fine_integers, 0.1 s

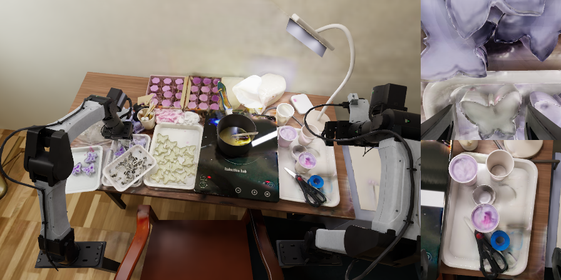R 278 -445 301, 47 -1 -88, -2 -100 0, 98. L 433 289 36, 10 -2 -100, -6 -100 2, 55. Camera -119 -38 916, 53 -3 -85, -1 -100 3
27835,-44545,30129,30451,-260,7662,9820,43325,28912,3617,31176,-1000,1530,5525

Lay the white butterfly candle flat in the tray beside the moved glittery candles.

27835,-44531,30142,30455,-256,7671,9820,43645,29036,2934,31253,-1011,1572,5594
